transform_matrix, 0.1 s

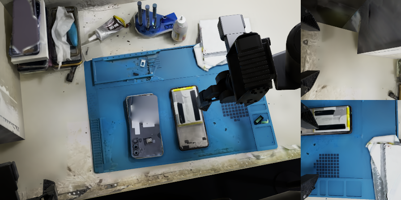R 346 -187 57, 0 0 -100, -5 -100 -1, 89. L 237 285 56, 48 17 -86, 12 -98 -13, 80. Camera 151 29 852, 28 -5 -96, -19 -98 0
right matrix: 0.999 -0.053 0.005 0.346 -0.053 -0.999 0.005 -0.187 0.004 -0.005 -1.000 0.057; gripper: 0.089
left matrix: 0.868 0.121 0.482 0.237 0.042 -0.984 0.171 0.285 0.496 -0.128 -0.859 0.056; gripper: 0.080

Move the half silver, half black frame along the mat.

right matrix: 0.999 -0.050 0.003 0.347 -0.050 -0.999 0.005 -0.158 0.002 -0.005 -1.000 0.046
left matrix: 0.868 0.122 0.482 0.237 0.043 -0.984 0.172 0.285 0.495 -0.128 -0.859 0.057; gripper: 0.079
